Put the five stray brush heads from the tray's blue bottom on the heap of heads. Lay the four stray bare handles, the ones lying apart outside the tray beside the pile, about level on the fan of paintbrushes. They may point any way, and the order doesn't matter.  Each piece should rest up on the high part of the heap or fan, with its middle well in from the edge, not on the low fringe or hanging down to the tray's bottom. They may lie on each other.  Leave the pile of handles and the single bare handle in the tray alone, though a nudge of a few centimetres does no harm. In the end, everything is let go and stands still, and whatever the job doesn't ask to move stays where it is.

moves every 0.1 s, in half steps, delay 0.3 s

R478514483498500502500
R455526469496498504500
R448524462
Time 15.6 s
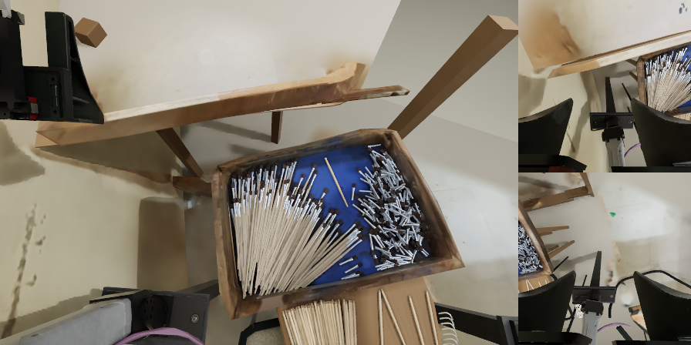C568 R659564285503586550600499496087 L438565297504588548600499493087

R444516459502500502492
R443518455502502502492
R439526455500504504495
R459516469502506502500
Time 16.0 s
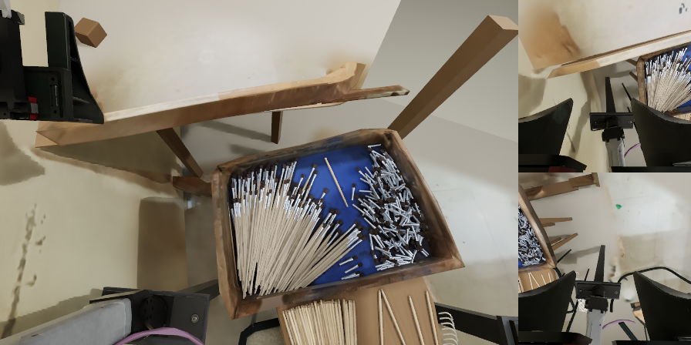C568 R651570279499589545600501499084 L438565297504588548600499493087

R461516469502506502495
R453522467500506502495
R442528457498504504500
R461516471502506502500
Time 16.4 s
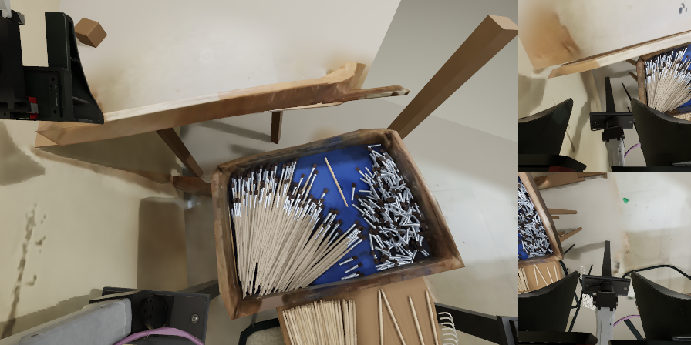C568 R641576272496591542600503501077 L438565297504588548600499493087

R463516472504508502483
R455522467502508502483
R444530457500506504491
R463518474502508504500
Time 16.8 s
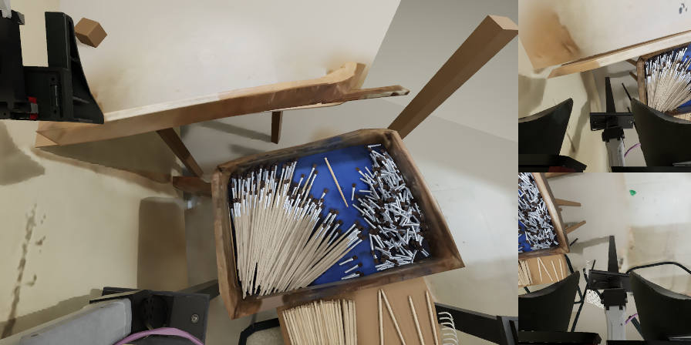C568 R634580267495592540600505503068 L438565297504588548600499493087

R463518474502510504500
R455522471502508504500
R442530461499506506500
R461520475504510504500
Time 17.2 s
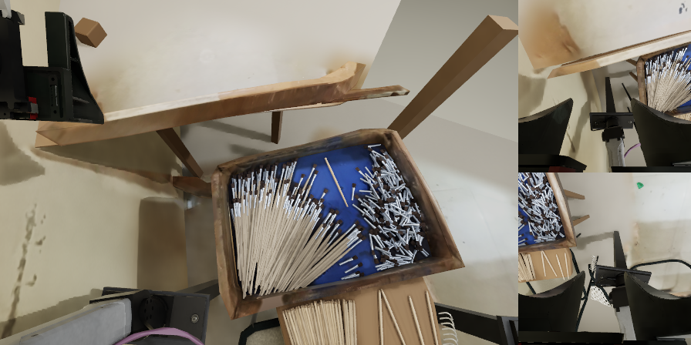C568 R625585260493593536600506504059 L438565297504588548600499493087

R461520475504512504500
R455522471503510506500
R444530461499508506500
R463520476501510506500
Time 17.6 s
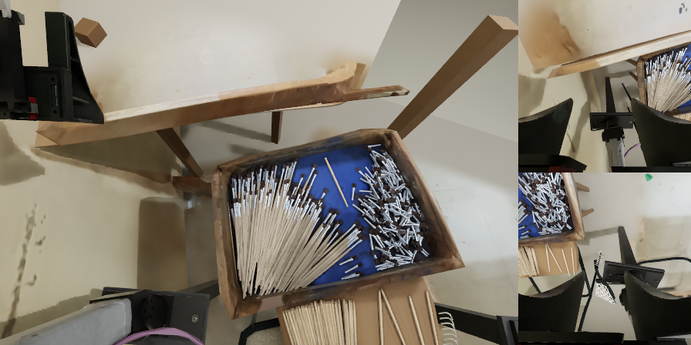C568 R617590254491594533600508505059 L438565297504588548600499493087

R460520477501510506500
R451526472501508506500
R440532463499506506500
R458524477500508502500
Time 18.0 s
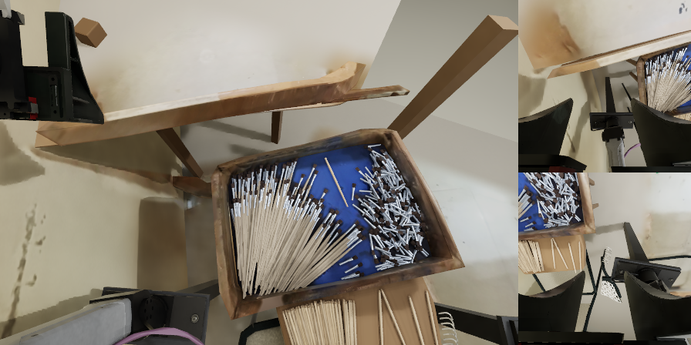C568 R609595248488594531599510506059 L438565297504588548600499493087

R460526477498510504500
R451530474500508504500
R442538463497506506500
R459530475500508502500
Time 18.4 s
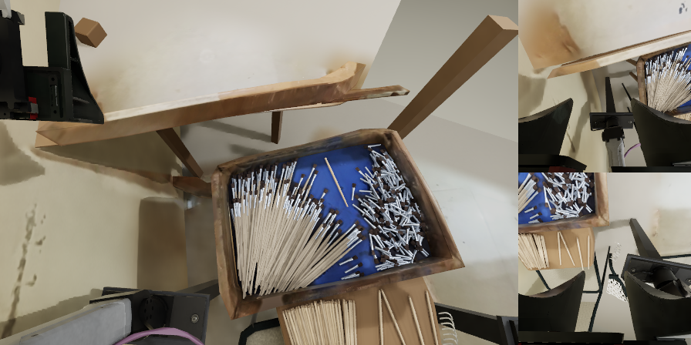C568 R601599242486595528599513506059 L438565297504588548600499493087

R461530475500508504500
R453536474499506506500
R446546466498504504500
R464534476
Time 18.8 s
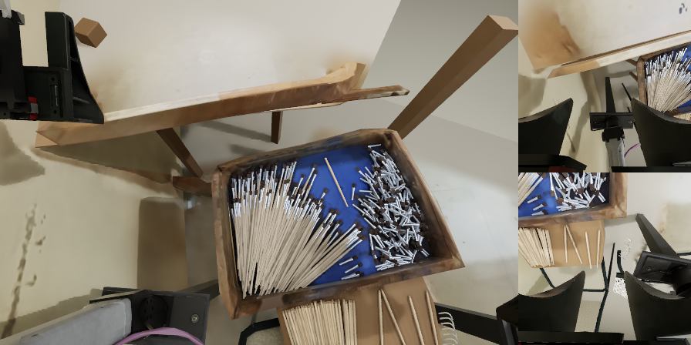C568 R592605236484595526599515506059 L438565297504588548600499493087

R464538476498506502500
R459540475499504506500
R459548471
R469542474498504500500
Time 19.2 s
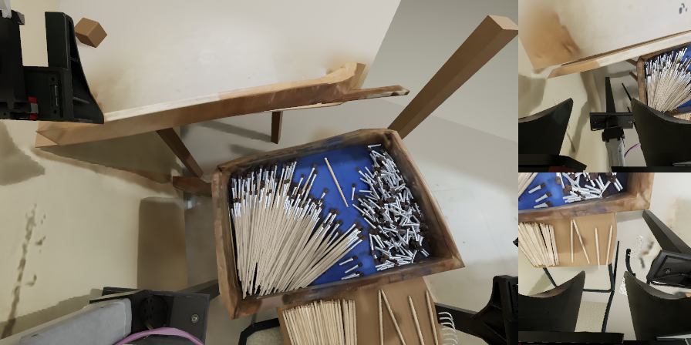C568 R585612231482596523598517506059 L438565297504588548600499493087

R476536483
R481530488
R485528490
R487524492
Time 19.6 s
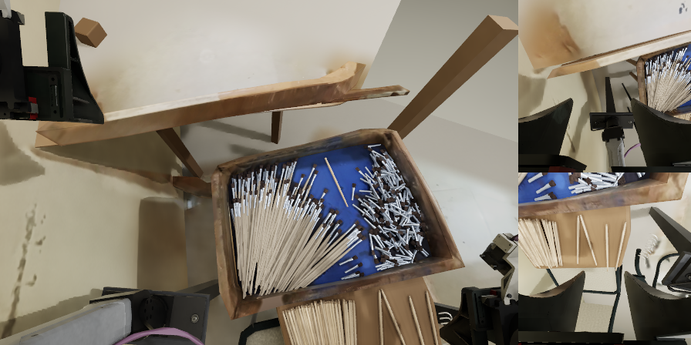C568 R578619226481596522598518506059 L438565297504588548600499493087

R491520495
R493518495
R490516497
R490516497
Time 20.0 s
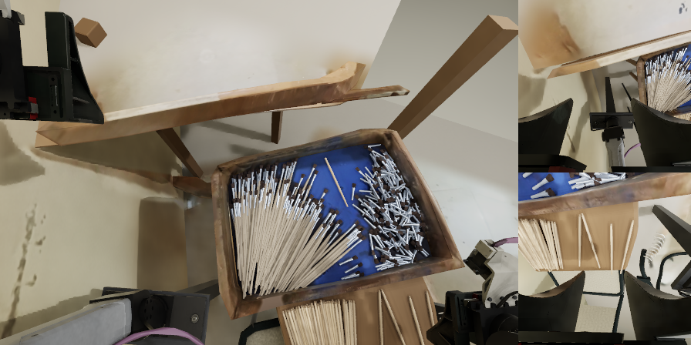C568 R576623225482596521598518505059 L438565297504588548600499493087

R492516497
R496512500
R498506502
R498502504
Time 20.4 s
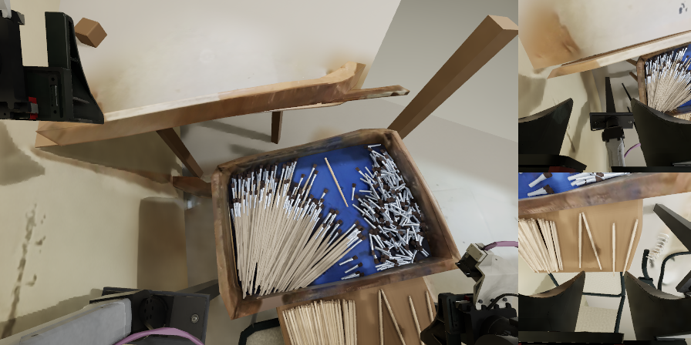C568 R575625224482596521598518504059 L438565297504588548600499493087

R498502504
R498502504
R498502504
R498502502
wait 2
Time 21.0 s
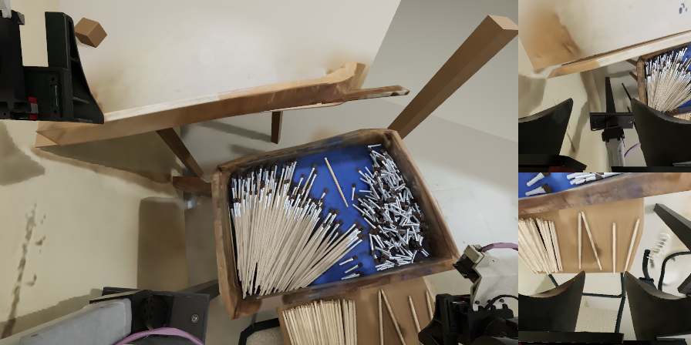C568 R575626223482596521598518504059 L438565297504588548600499493087

hold
hold
hold
hold
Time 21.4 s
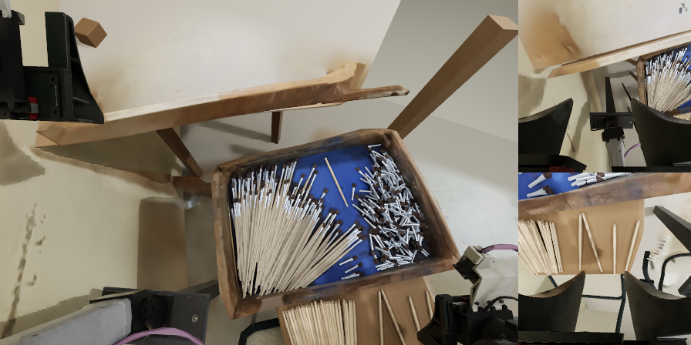C568 R575626224482596523598518504059 L438565297504588548600499493087

R506516517501502494500
R512530534499506490500
R519546530498504480500
R522548519497502477500
R515538508498498482500
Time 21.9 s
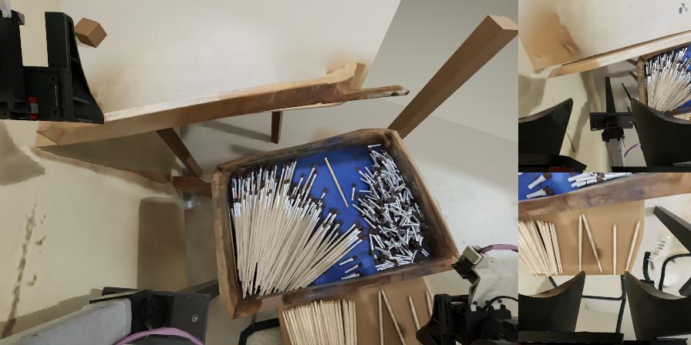C568 R575628225484596523599516503059 L438565297504588548600499493087

R513528506498498486500
R513524506497498488500
R511522505497498490500
R509516505497498492500
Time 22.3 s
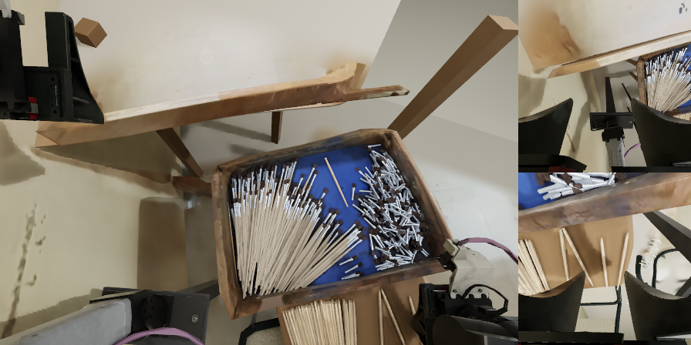C568 R578636226495597522600505501059 L438565297504588548600499493087

R509514507499500492500
R509512507499500494500
R507512507499500494500
R509514505499500492500
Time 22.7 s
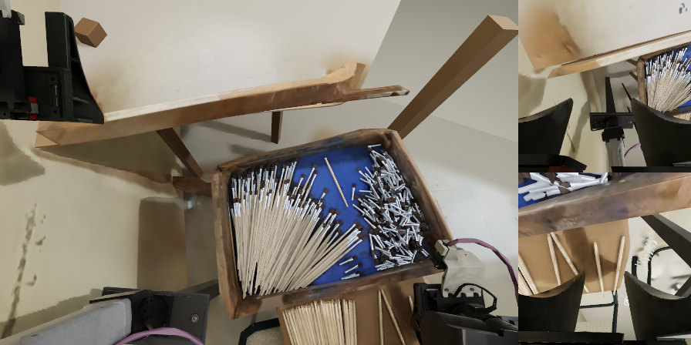C568 R579639226500598521600499502059 L438565297504588548600499493087

R509516505497500492500
R507512507499500494500
R503504506
R503502506
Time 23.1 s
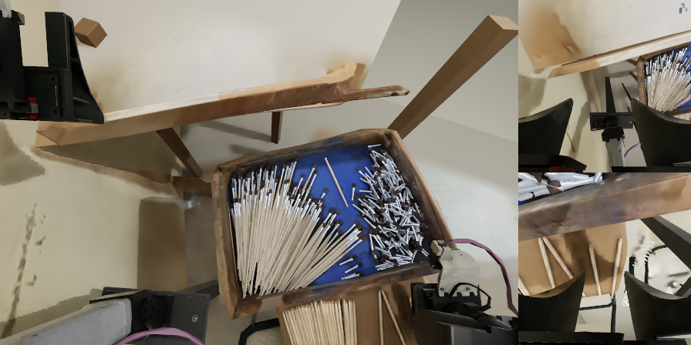C568 R580641226504598520600495502059 L438565297504588548600499493087

R503502506
R503502506
R503502506
R503502506
R503502506
R503502506
R503504506498500498493
R503506506498500498493
R505504507498500498460
R506504505498500496460
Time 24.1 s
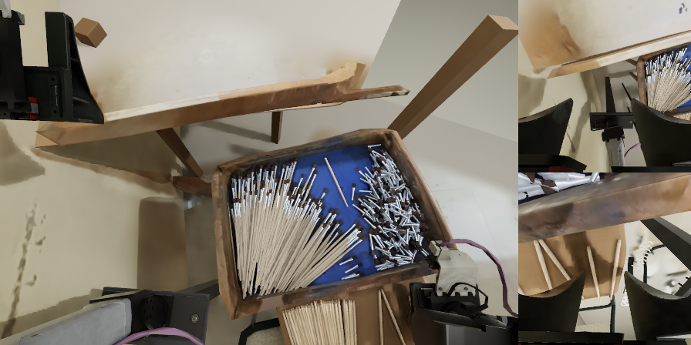C568 R580642226504598520600495502056 L438565297504588548600499493087

R507504505498500496464
R507502505498498496485
R506502505500498496493
R506502505500500498493
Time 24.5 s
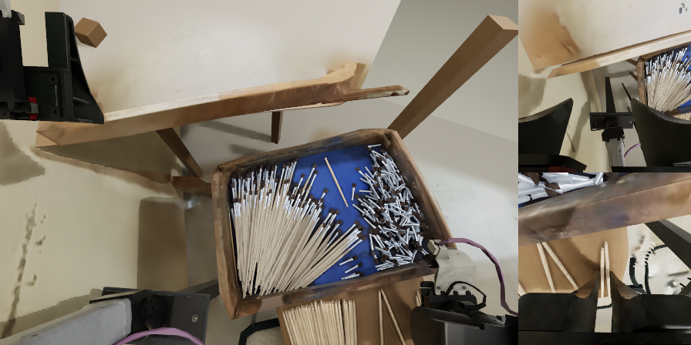C568 R580642226504598520600496501008 L438565297504588548600499493087

R504502502500500498493
R506502503
R506502503
R504502502
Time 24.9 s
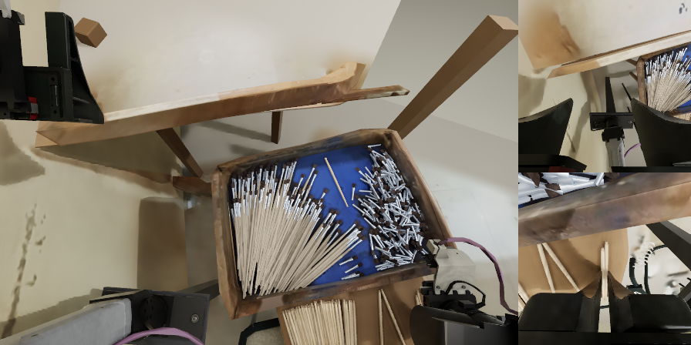C568 R580642226504598520600496502008 L438565297504588548600499493087

R504502502
R504502502
R504502502
R504502502
R504502502
R494476497499500508493
R485452494496500520493
R474426495499500530493
R462406496501500542493
R460386499500500534493
R461372504498500522493
R427376524497504524493
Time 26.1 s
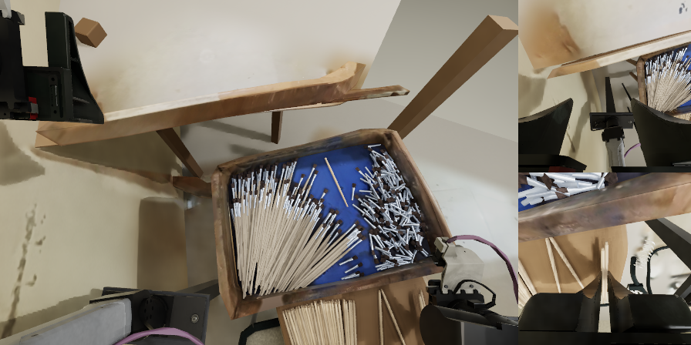C568 R578635227495598521600505502008 L438565297504588548600499493087

R395382540500506534493
R396422547499508530493
R409458542498506522493
R420478535496506518493
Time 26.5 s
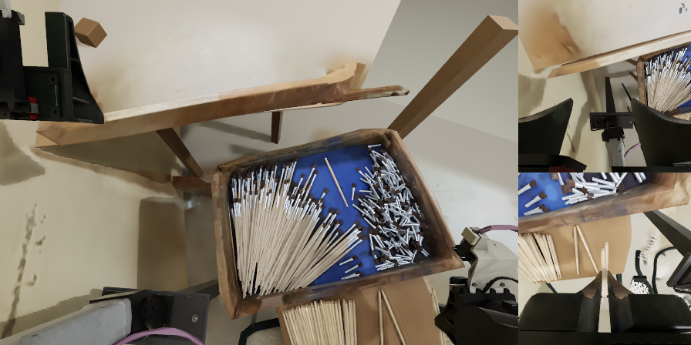C568 R571618232488597523599513499008 L438565297504588548600499493087

R411476536498506522493
R407472540499506526493
R407472540499506526493
R409474540499506524493
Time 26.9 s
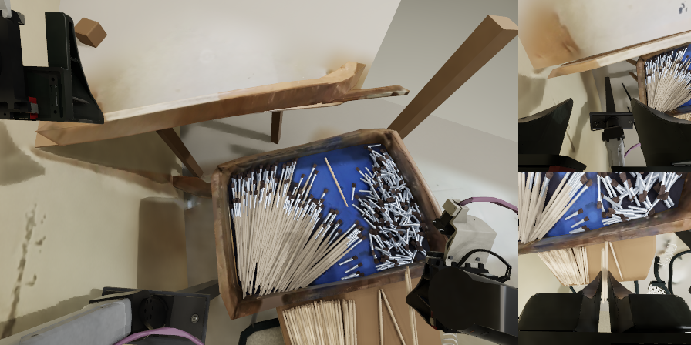C568 R560618240485596524598517493008 L438565297504588548600499493087

R407476540499506524493
R407474540499508524493
R407474540499508526493
R403472541499508526493
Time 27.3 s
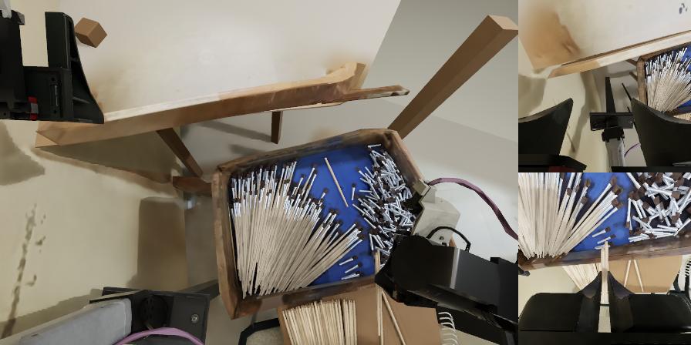C568 R549619248480594526597524489008 L438565297504588548600499493087

R407472542497510526493
R405472542497510526493
R405472542499510526493
R405470542499510526493
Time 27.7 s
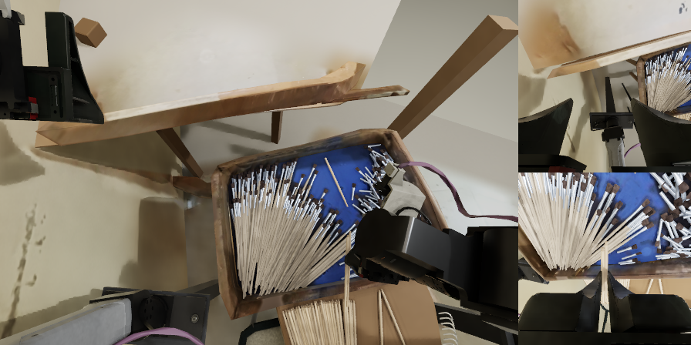C568 R537620256475593528594530486008 L438565297504588548600499493087

R405474542499510526493
R404478544499512528493
R409482540499510526493
R418494533497510524493
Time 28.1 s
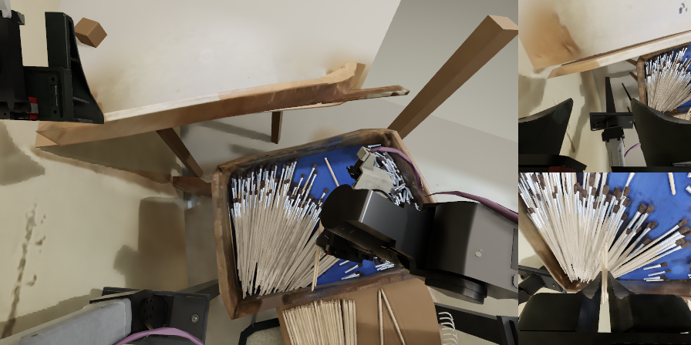C568 R525622264471591530592536482008 L438565297504588548600499493087

R429500526498506522493
R437502519498506520493
R446498516496504518493
R453484509498502518493
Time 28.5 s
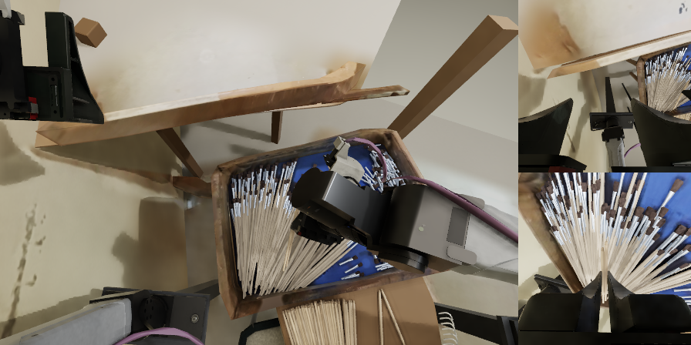C568 R515627271467588533588542478008 L438565297504588548600499493087

R457482505498502518493
R461480504498502516493
R464482502498500516493
R466484502498500514493
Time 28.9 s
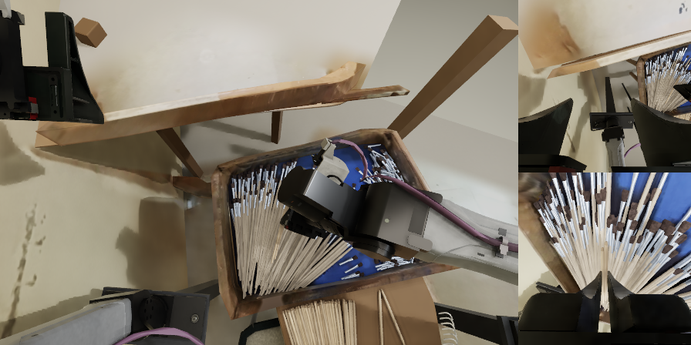C568 R511632274466588533587543476008 L438565297504588548600499493087

R468484500496500514493
R468486500496500514493
R468486502498500514493
R470486501499500512493
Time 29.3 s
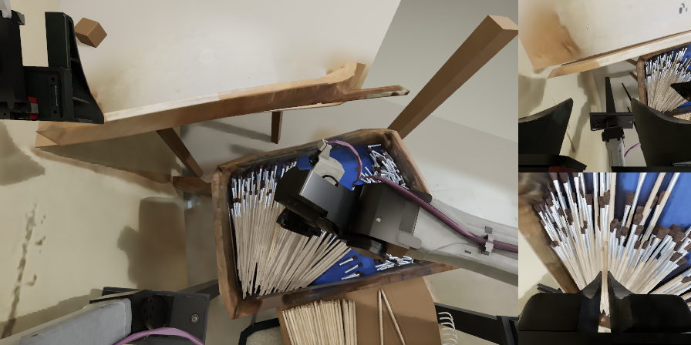C568 R510634275465588533587544476008 L438565297504588548600499493087

R474486499497500510493
R476486497497500510493
R478486496497500510493
R480486496497500508493
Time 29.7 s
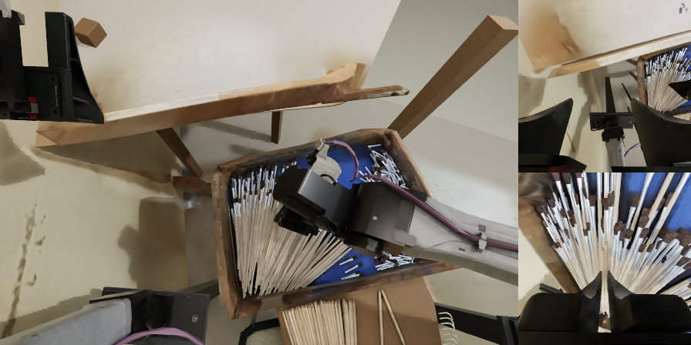C568 R508634275463587533586545476008 L438565297504588548600499493087

R480486496497500508493
R482486496497500508493
R487486494497500506493
R489486495
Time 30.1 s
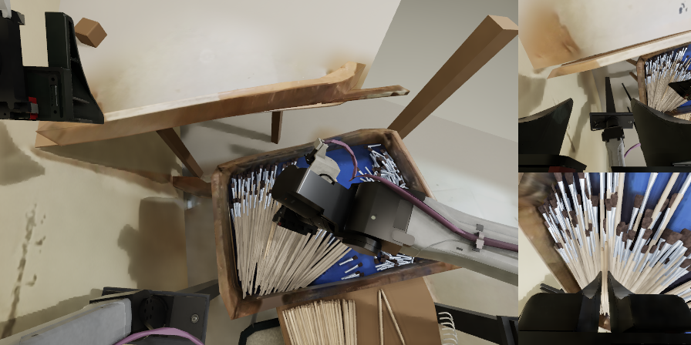C568 R507634275463587533585546476008 L438565297504588548600499493087

R492488497
R496492498
R498494498
R500494498
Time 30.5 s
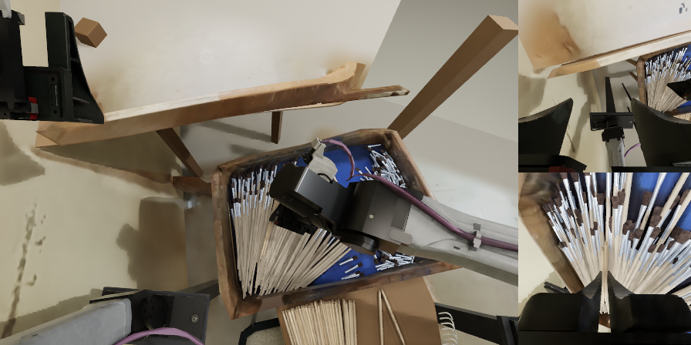C568 R506633275461586532584548475008 L438565297504588548600499493087

hold
hold
hold
R502498500500500500514
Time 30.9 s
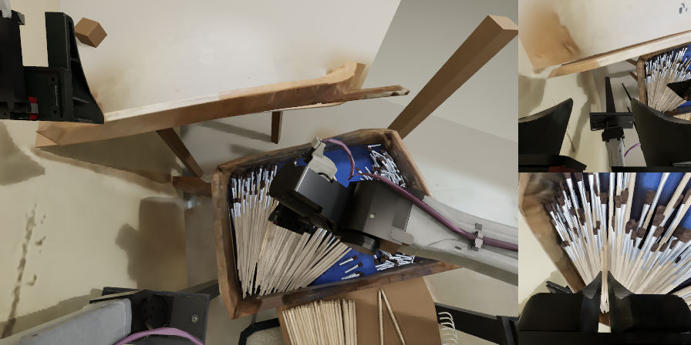C568 R506633275460586532584548475008 L438565297504588548600499493087

R502498500500500500512
R502498500502500500509
hold
hold
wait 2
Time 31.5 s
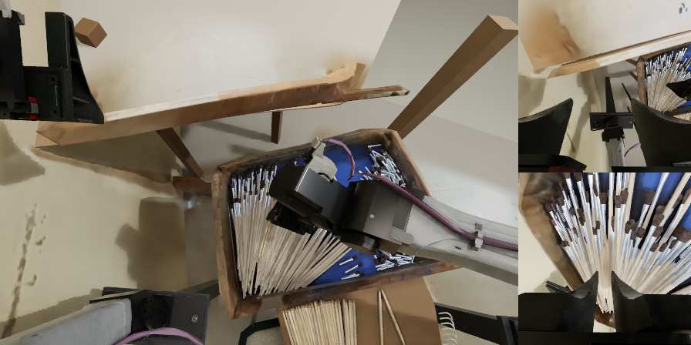C568 R506633275460586532584548475019 L438565297504588548600499493087

hold
R500470502504500504500
R496438504505502511500
R493412505506502515500
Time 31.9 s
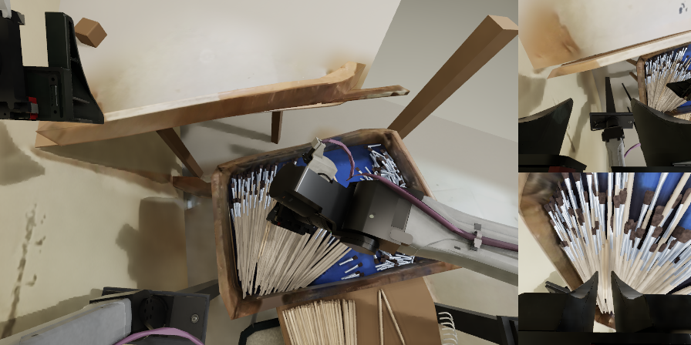C568 R506633275461586532584548475019 L438565297504588548600499493087

R491390505510500519500
R514402483507496511500
R539424462504492500500
R550450451503490492500
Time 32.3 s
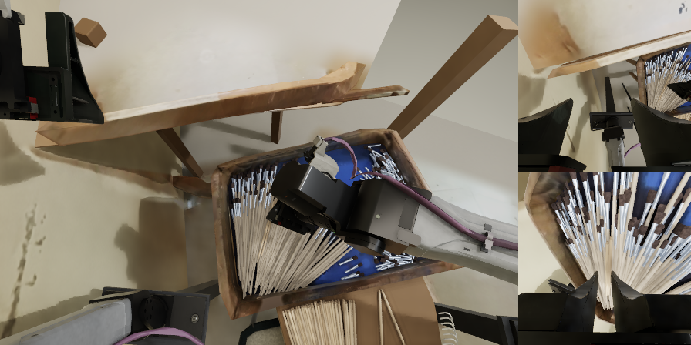C568 R505627276457584533582552476019 L438565297504588548600499493087

R555466440503486488523
R558474434504482486523
R558476436504482486513
R557474438504482486522
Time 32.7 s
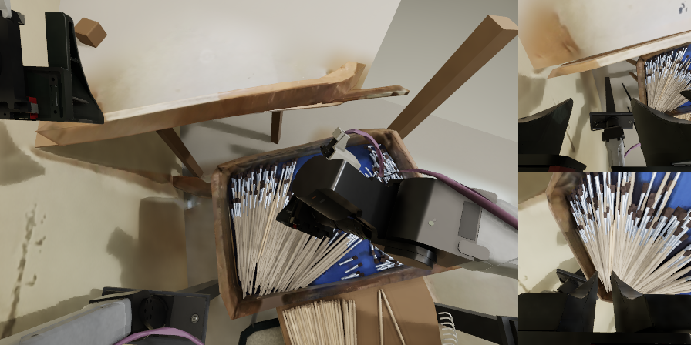C568 R513618270457584533583551477029 L438565297504588548600499493087

R559478438506482487522
R557482440506484487512
R559488440506484487500
R561490439504484484500
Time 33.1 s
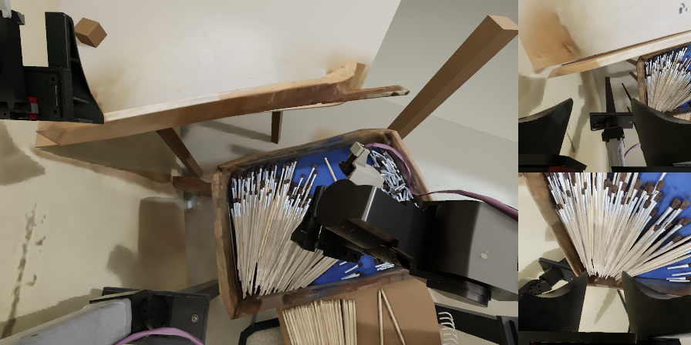C568 R523616260462588529588544483062 L438565297504588548600499493087

R561492442504484484500
R559492442504482486500
R561494441506482487500
R561494442506484487500
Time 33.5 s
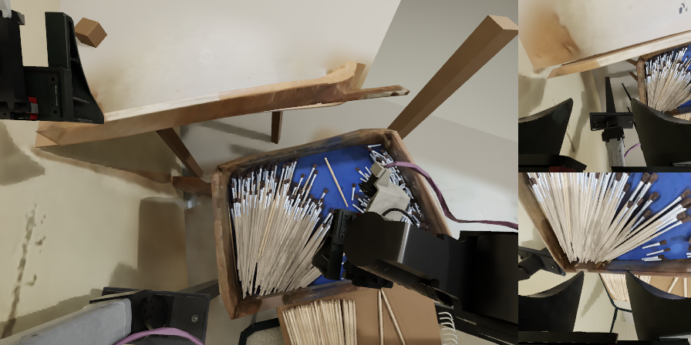C568 R533615250467591526593536489062 L438565297504588548600499493087

R561496442504484486500
R563496443504484484500
R560498446504484484500
R558510446506484487500
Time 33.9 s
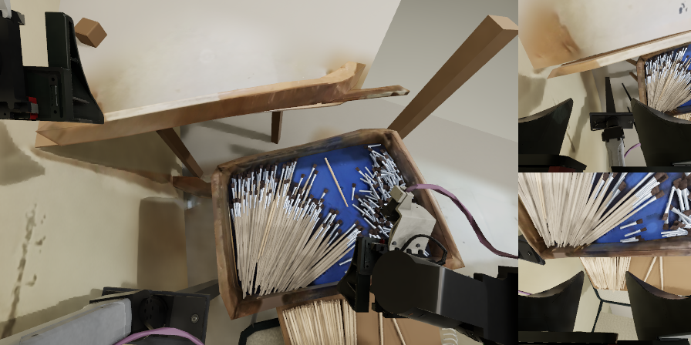C568 R542615241472593524595530496062 L438565297504588548600499493087

R560522448504484486500
R558528454504484484500
R544544467503490490500
R535560478505494494500
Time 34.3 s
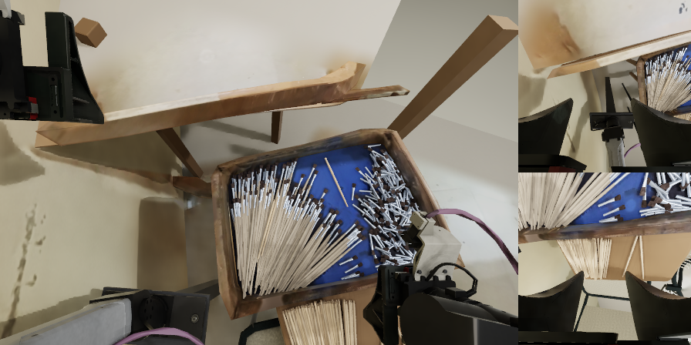C568 R553617231478595522598522503062 L438565297504588548600499493087

R524548487504496496500
R521550492503498488500
R512548497502498484500
R512552497502498482500
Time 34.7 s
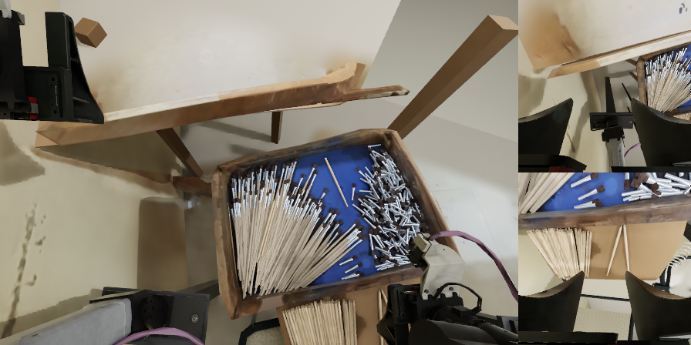C568 R559627226482596521598517507062 L438565297504588548600499493087

R515558496500498480500
R515552496500498480500
R515548496500498482500
R510536497502498486500
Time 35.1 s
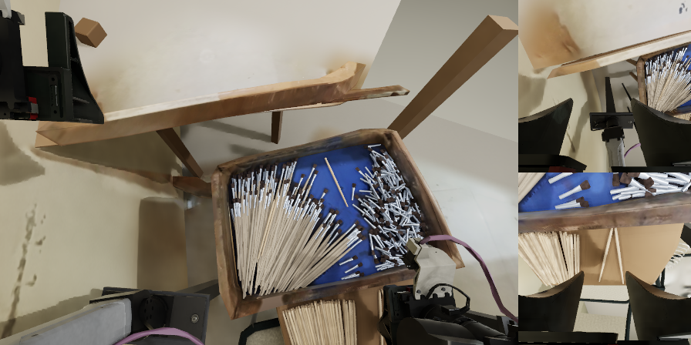C568 R561632226487597520599511507062 L438565297504588548600499493087

R508530497501498488500
R508528497501498488500
R510530497501498488500
R508528497501498490500
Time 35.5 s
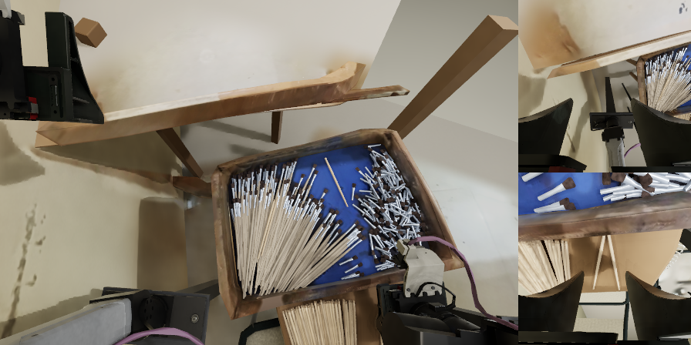C568 R562636226493598520600506507062 L438565297504588548600499493087

R508526497501498490500
R510528497501498488500
R512530497501498488500
R508526497501498490500
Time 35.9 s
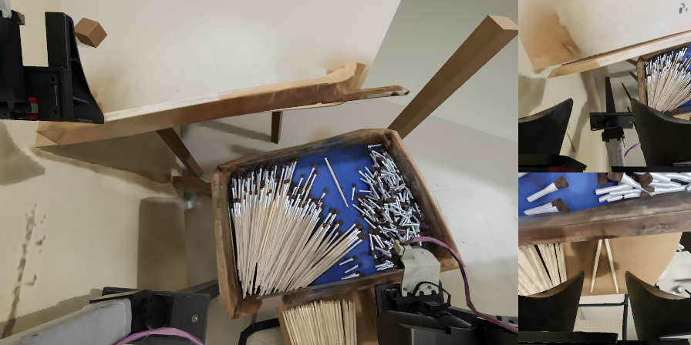C568 R563639226495598519600503507062 L438565297504588548600499493087

R508520497501498492500
R506518499503498492500
R506516499503498494500
R506516499503498494500
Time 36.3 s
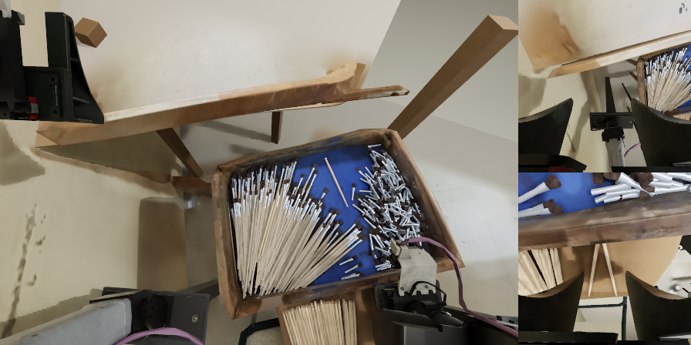C568 R563641226498598519600501507062 L438565297504588548600499493087

R506516497503498494500
R506514497501498494500
R504508498
R502504500
R502504500
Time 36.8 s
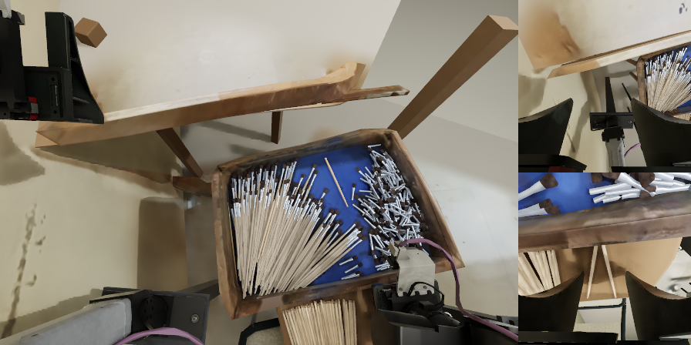C568 R564642226499598519600499508062 L438565297504588548600499493087

R502504500500500498460
R502504500500500498460
R504504500500500496460
R504504500500498496476
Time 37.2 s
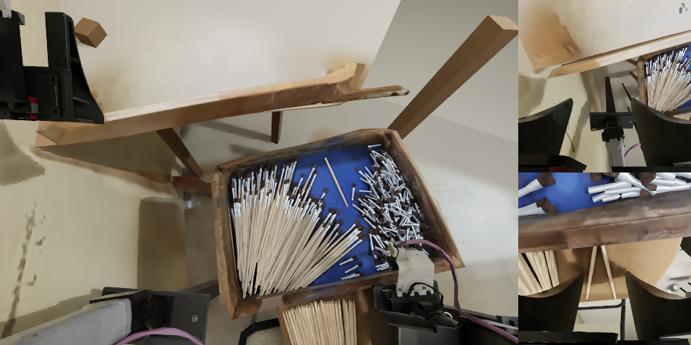C568 R564642226499598519600499508034 L438565297504588548600499493087

R502504500500498498487
R502504500500500498493
R502504500500500498493
R502504500500500498493
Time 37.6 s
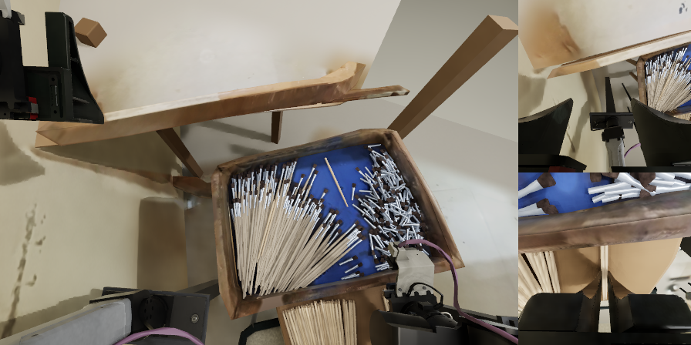C568 R564642226500598520600499508008 L438565297504588548600499493087

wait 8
R493474495497500508493
R483444488494498517493
R475416491497498530493
R467388492497498540493
R461362504498500534493
R464356514497502524493
R440378533497506524493
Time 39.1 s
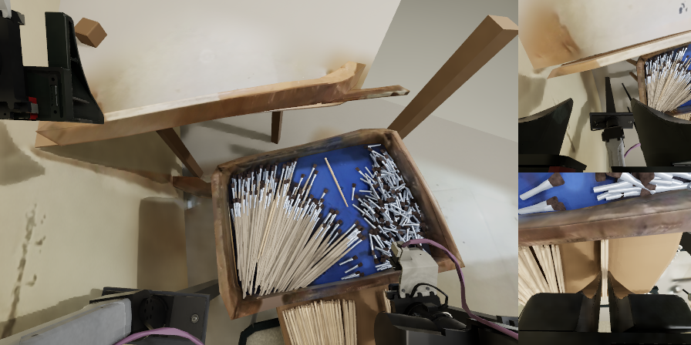C568 R562635226491598520599507508008 L438565297504588548600499493087

R424400550499510528493
R429422560497512526493
R433456561496512520493
R435474561496512516493
